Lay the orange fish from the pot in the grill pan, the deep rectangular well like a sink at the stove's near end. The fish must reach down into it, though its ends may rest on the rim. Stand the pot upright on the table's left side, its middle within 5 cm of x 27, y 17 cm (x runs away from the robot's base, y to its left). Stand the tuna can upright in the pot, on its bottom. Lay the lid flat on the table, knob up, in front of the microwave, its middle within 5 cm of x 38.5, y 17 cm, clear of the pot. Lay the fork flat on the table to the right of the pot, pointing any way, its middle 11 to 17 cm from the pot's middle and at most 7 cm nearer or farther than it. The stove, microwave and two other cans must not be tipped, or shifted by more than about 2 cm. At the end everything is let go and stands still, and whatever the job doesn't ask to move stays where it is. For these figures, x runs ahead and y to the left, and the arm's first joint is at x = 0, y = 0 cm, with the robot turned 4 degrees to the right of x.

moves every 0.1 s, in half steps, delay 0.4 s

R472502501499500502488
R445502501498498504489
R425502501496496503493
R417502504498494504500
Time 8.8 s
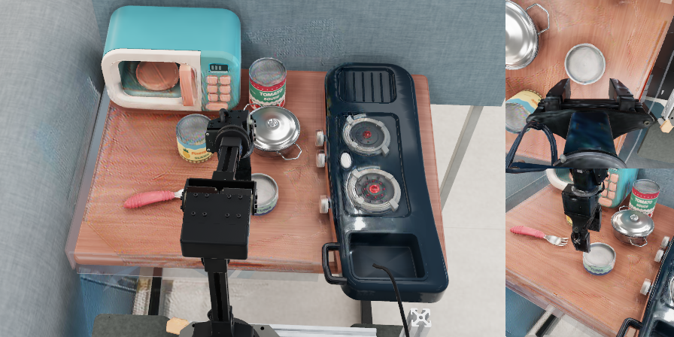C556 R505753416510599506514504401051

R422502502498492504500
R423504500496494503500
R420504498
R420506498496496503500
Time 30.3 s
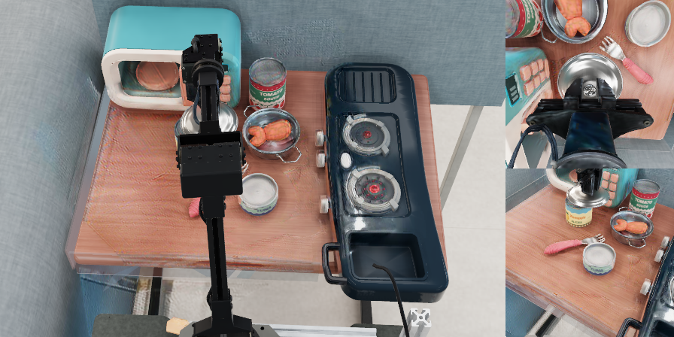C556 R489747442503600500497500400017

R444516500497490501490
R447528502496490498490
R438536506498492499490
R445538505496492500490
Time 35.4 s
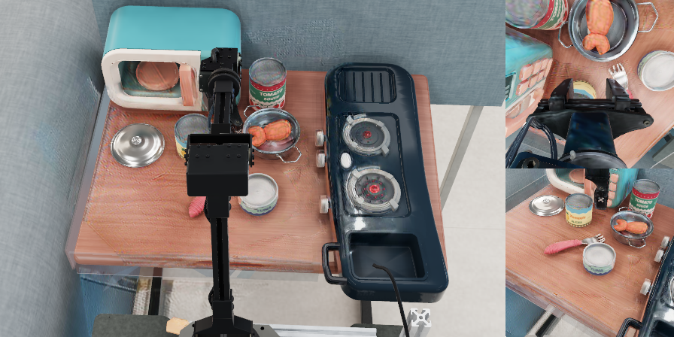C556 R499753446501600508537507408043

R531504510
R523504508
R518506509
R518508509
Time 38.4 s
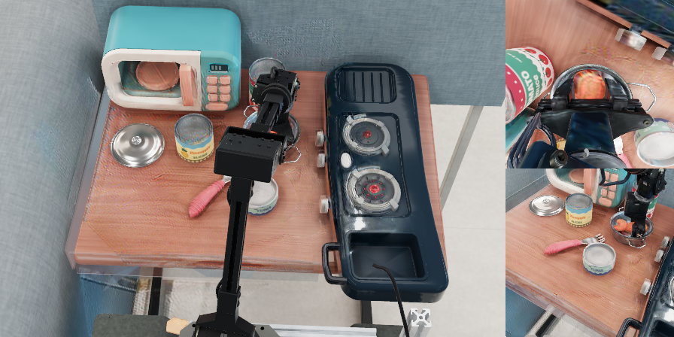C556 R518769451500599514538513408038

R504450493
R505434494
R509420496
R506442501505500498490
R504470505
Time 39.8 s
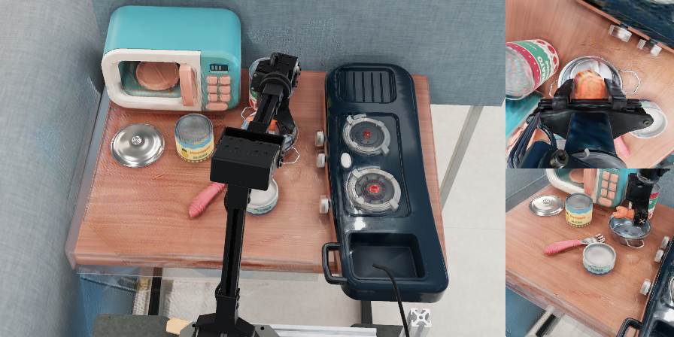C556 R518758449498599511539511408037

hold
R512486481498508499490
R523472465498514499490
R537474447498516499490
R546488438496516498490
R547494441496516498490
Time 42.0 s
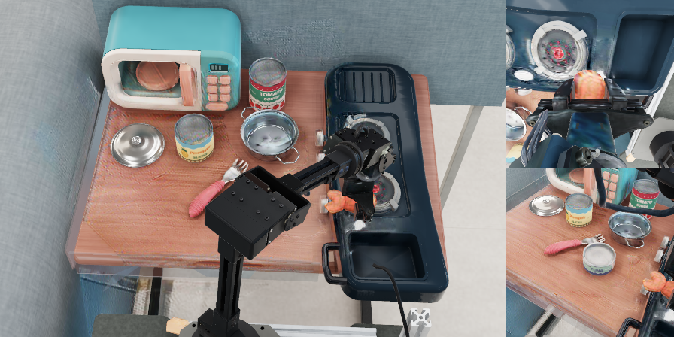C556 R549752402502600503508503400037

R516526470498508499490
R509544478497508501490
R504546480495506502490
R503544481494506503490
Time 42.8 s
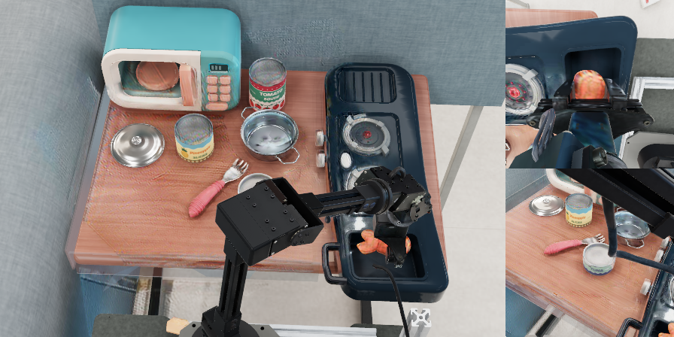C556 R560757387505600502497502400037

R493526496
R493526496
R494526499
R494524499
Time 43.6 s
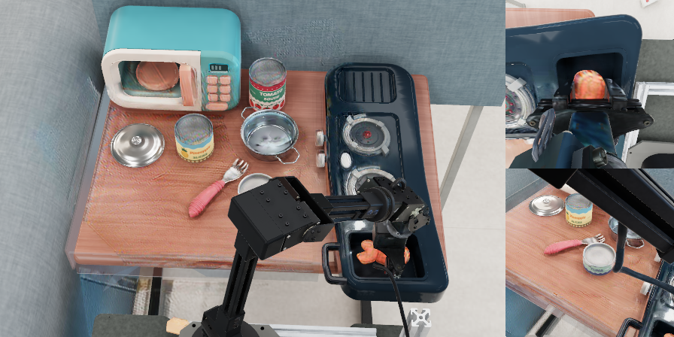C556 R560764386505600501496502400037

R495510497
R495510497
R496508500
R498504499
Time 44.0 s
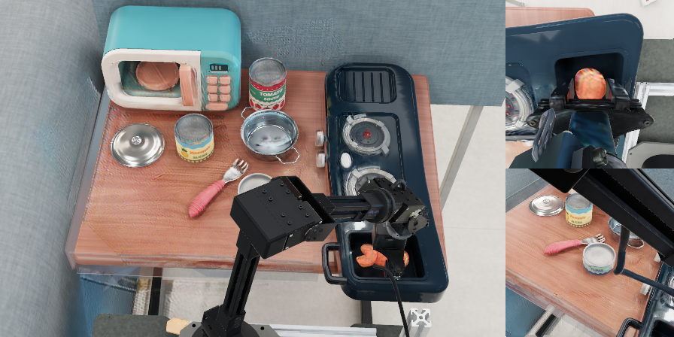C556 R560764386505600501496501400042

hold
hold
hold
hold
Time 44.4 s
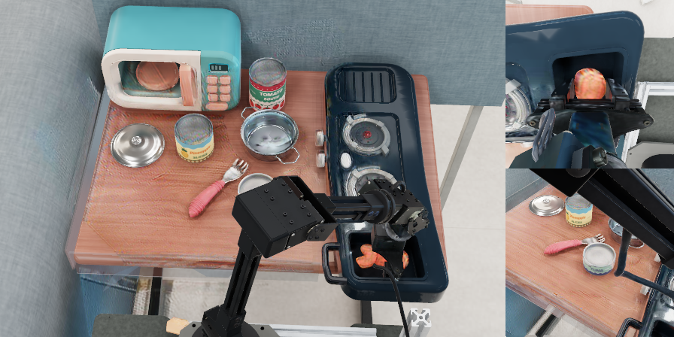C556 R560765386504600501496501400042

R501472498
R502442496500504500500
R489426526501518498485
R479418557503530495485
R473442574503524495492
R466470577503516495500
R462484573499514497500
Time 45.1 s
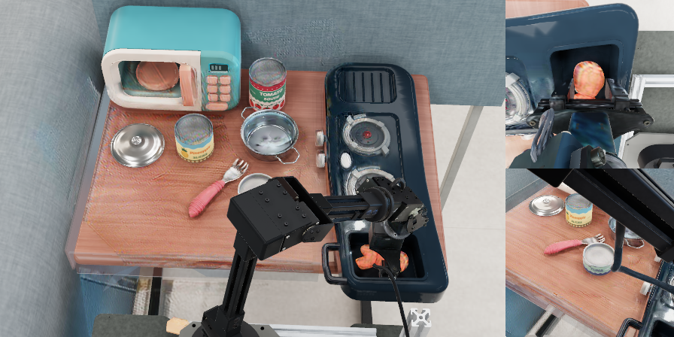C556 R558761385501600499490499401039

R462488573499514497500
R461494574501512498500
R460498572500514500500
R460498572500516500500
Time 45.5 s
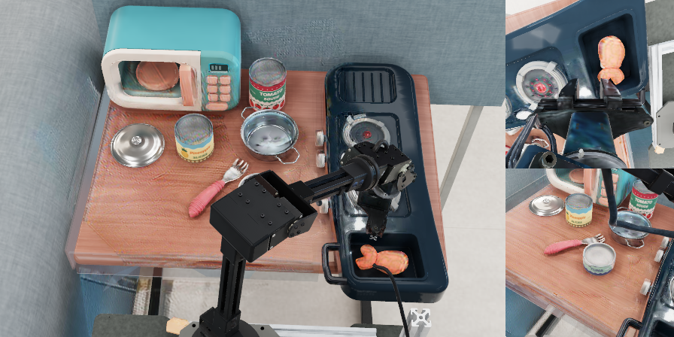C556 R553752396503600500467501406028

R459498573500514500500
R459498573498514499500
R459498573498516499500
R458500571500516500500
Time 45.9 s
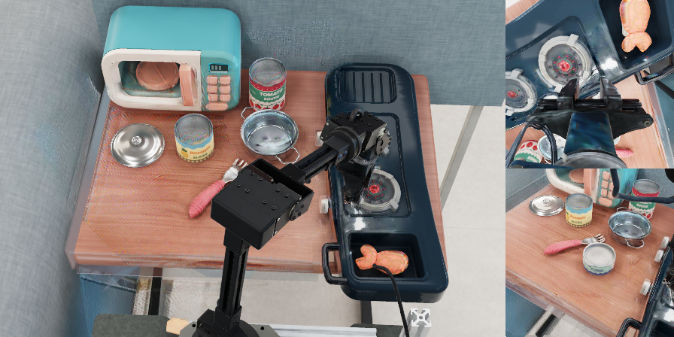C556 R545751409503600500452501412028

R458500571500516500500
R459502569497516501500
R456504570497516501500
R456506570500516500500
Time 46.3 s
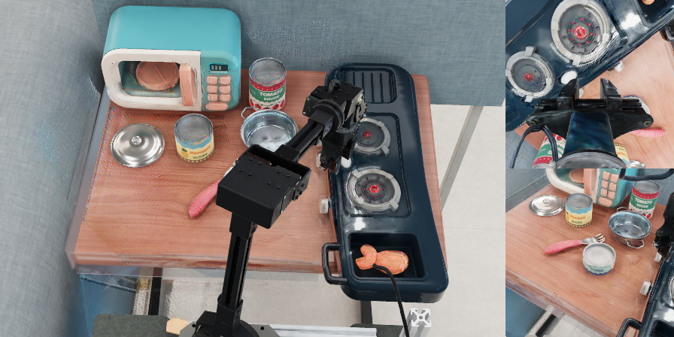C556 R538751422503600499438501421028

R472504544500506500500
R477508535498508499500
R478510538498516499500
R478512538500512500500
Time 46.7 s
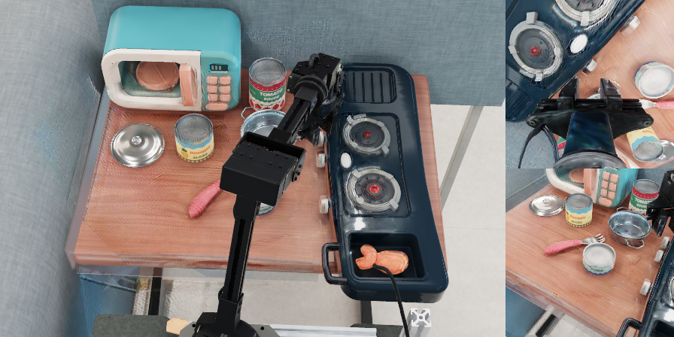C556 R530751435502600499426501433028

R477512531498508499500
R484506521
R491508513500506500500
R494510511501510498500
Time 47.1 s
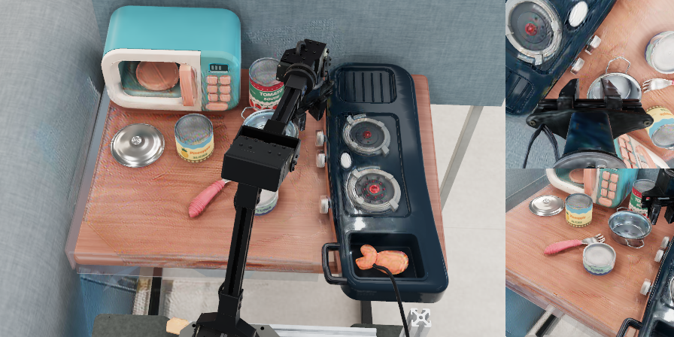C556 R526753443502600499419500441028

R496510512501508498500
R496508512501508498500
R496508512501508498500
R495508513501506498500
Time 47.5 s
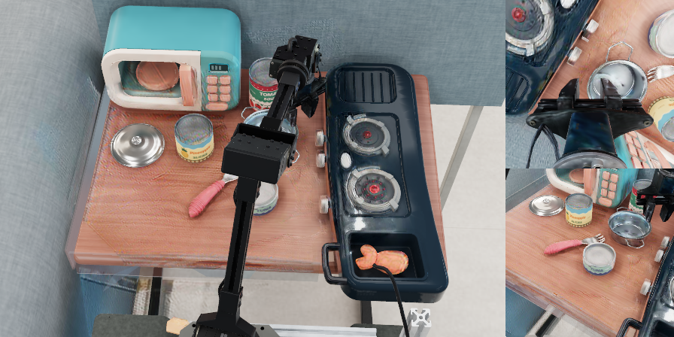C556 R523756446501600497415499447028

R496506512503506499500
R495502509
R497498505
R499494506
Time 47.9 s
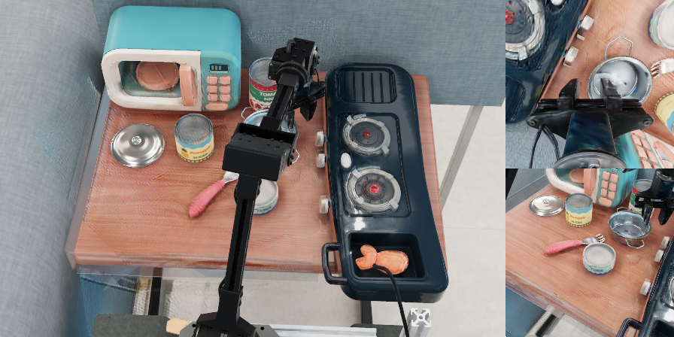C556 R522759447501600496411499454028

R499494506
R499496506
R498494504
R498496504
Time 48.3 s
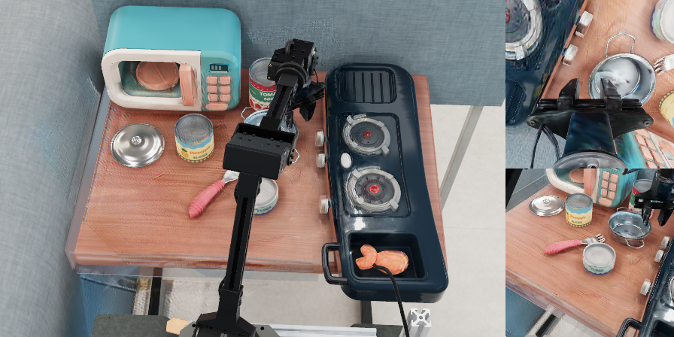C556 R522760447501600496411499455028

R498498504
hold
hold
hold
R497514496
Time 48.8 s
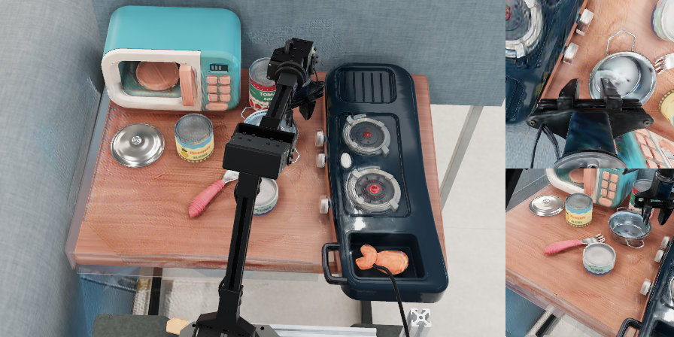C556 R521759448501600497411500455028

R495528493
R497542492
R497548492
R499536493
R499520493496500500472
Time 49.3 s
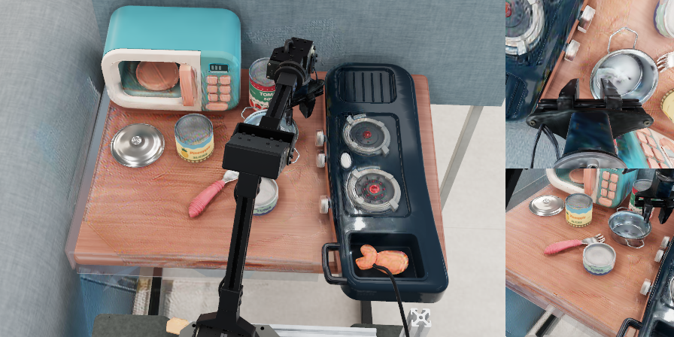C556 R521760449501600499411501455028

R500508496497500501472
R499506497497500501486
R500506496498500499491
R500506496498500499491
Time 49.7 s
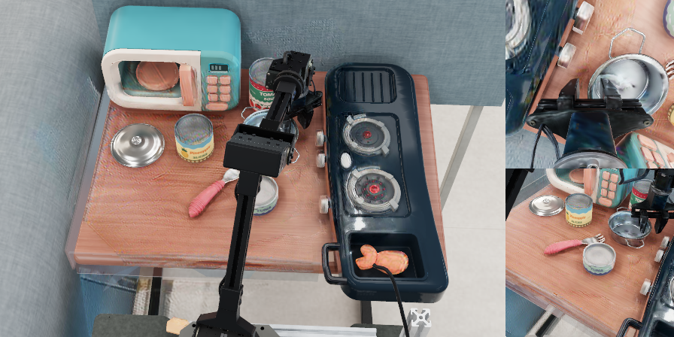C556 R521766448501600499411500455021

R500506496497498501491
R504476497
R505442498
R504452500
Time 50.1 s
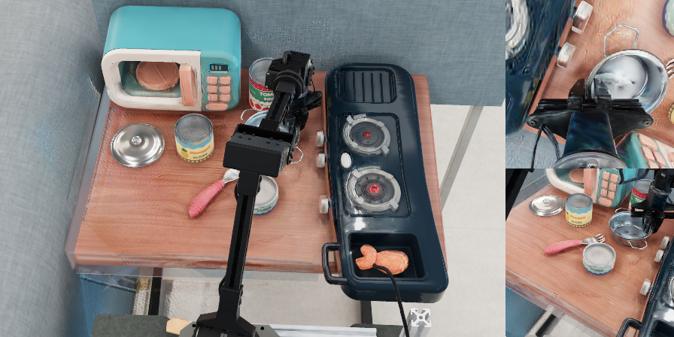C556 R521766448501600499410501455010

R504474505
R504482505
R505484503
R505484503
R505484503
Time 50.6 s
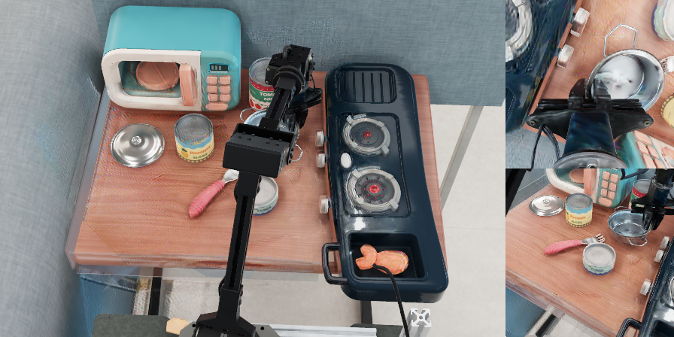C556 R521763447500600495411498455008

R501488503
R502492501
hold
hold
hold
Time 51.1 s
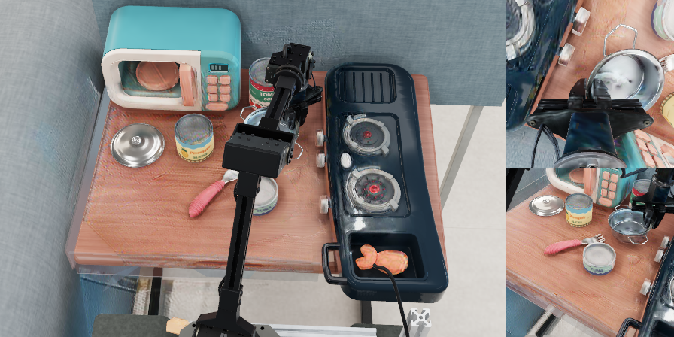C556 R521762448501600496411499455008

hold
R491486486
R484470475501498498492
R473464456503496499492
R466470444
R466476453
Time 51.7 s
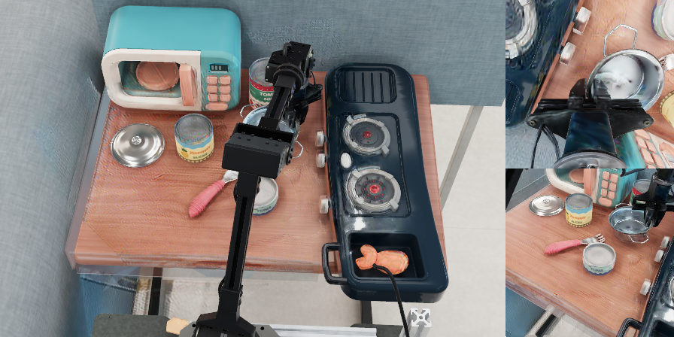C556 R521761448501600497411499455008

R458482455502498501492
R452490450
R452494450500498500492
R445494455
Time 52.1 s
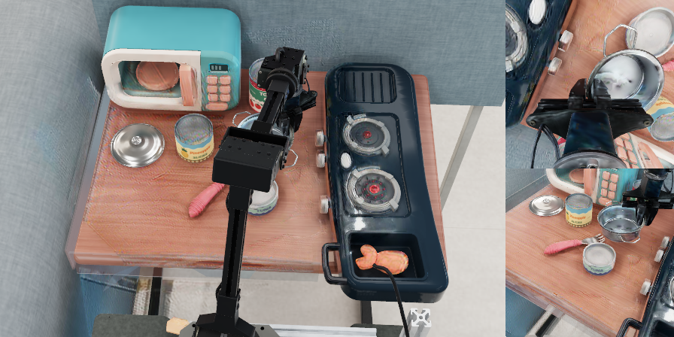C556 R517755438501600496411499454008

R436496458
R439500461500496500492
R435500468
R430502470
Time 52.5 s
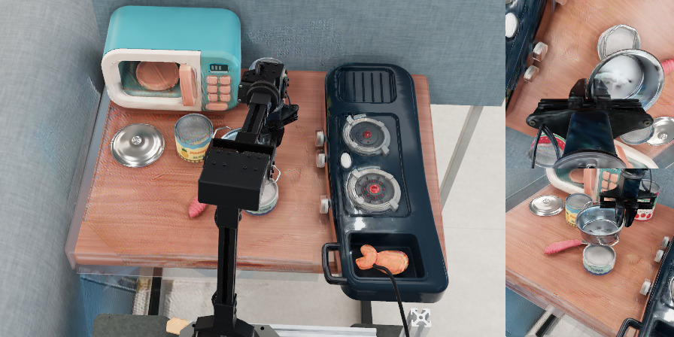C556 R509753429501600496412499452008

R431504473500496500492
R427508480500494500492
R424512485
R426516486500494500492
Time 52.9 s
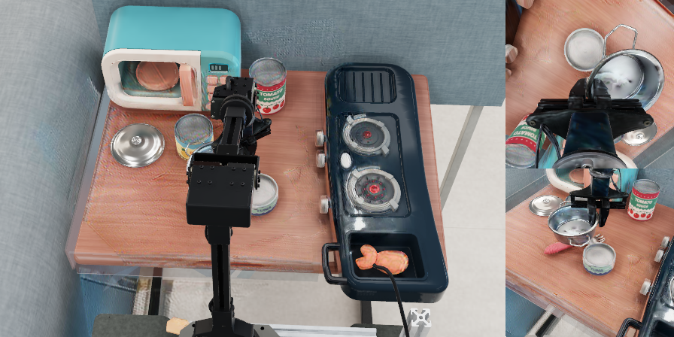C556 R498752422501600496413499452008

R424518494501494498492
R423522500
R427524502498494499492
R439532504497494501492
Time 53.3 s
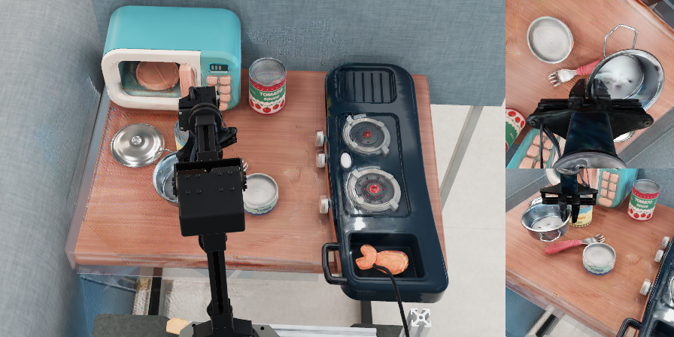C556 R485753419501600497413499450008

R452534504
R462534503
R469530504498498499492
R479528500
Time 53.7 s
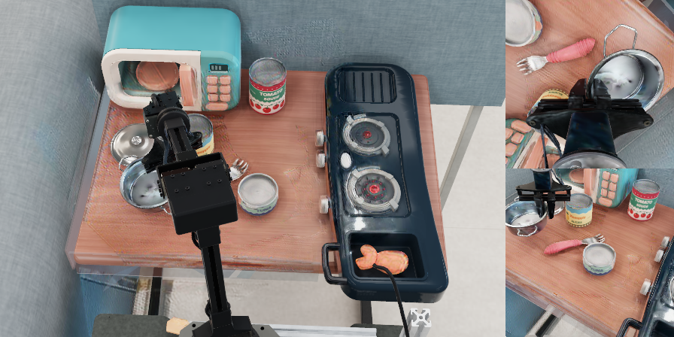C556 R470756419501600497415500447008

R489528499
R495524497
R497524496
R497526494
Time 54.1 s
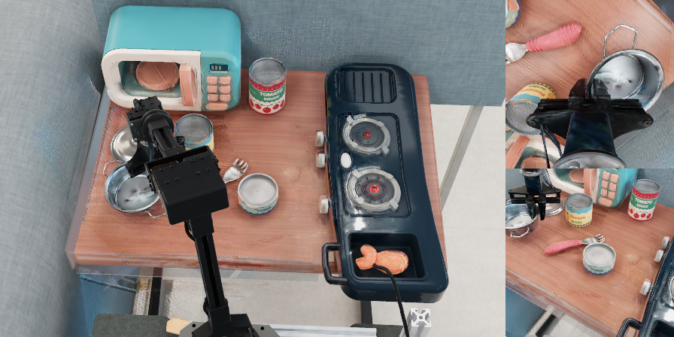C556 R466760420502600497416499446008

R497526494
R497522494
R499518493498500499515
R499514493498500499515
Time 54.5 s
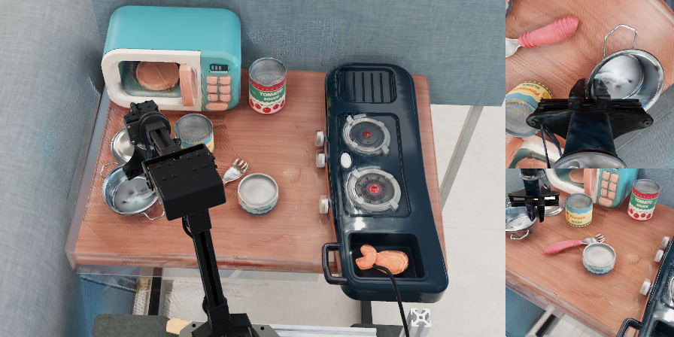C556 R464763420501600498416500446008

R499514493498500499512
R499512493
R501512494
R501512494
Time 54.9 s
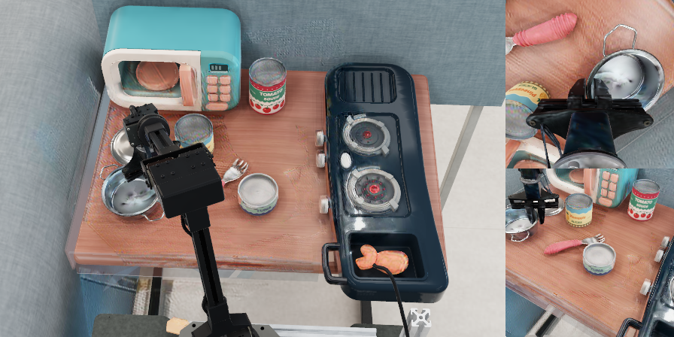C556 R464765421501600499416500446015

R501510494
R499506497
hold
hold
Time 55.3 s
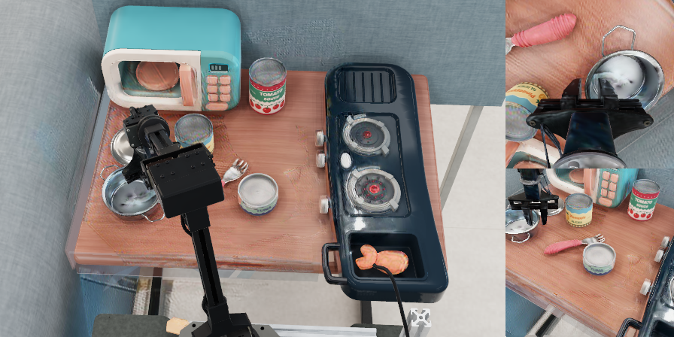C556 R464765420501600499416500446022

hold
hold
R505470503500502500500
R510440507500504500500
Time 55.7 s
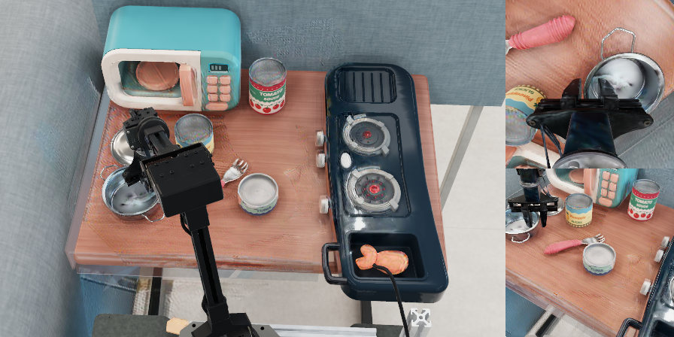C556 R464766420501600498416500446022

R537450499500508500500
R558464497506508501500
R574478489504510502500
R578488485502510501500
R579490487502510501500
R579490487502510501500
